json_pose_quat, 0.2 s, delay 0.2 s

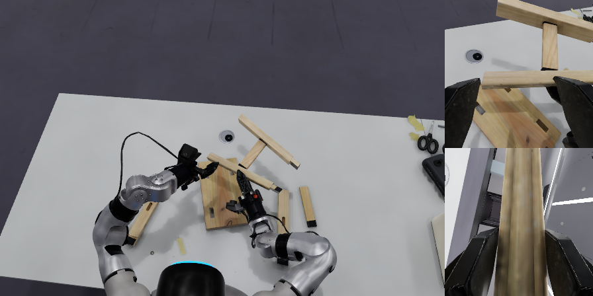R 380 -81 161, 92 39 7, -17 24 96, 34. L 385 15 239, 68 -57 -45, -53 -82 24, 60. Camera -30 -50 1043, 49 3 -87, 6 -100 0
{"right": {"position": [0.380, -0.081, 0.161], "rotation": [0.486, 0.290, 0.618, 0.546], "gripper": 0.034}, "left": {"position": [0.385, 0.015, 0.239], "rotation": [0.244, 0.833, -0.180, 0.462], "gripper": 0.060}}

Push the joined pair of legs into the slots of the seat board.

{"right": {"position": [0.390, -0.083, 0.166], "rotation": [0.530, 0.189, 0.644, 0.518], "gripper": 0.000}, "left": {"position": [0.414, -0.033, 0.240], "rotation": [0.232, 0.834, -0.180, 0.466]}}
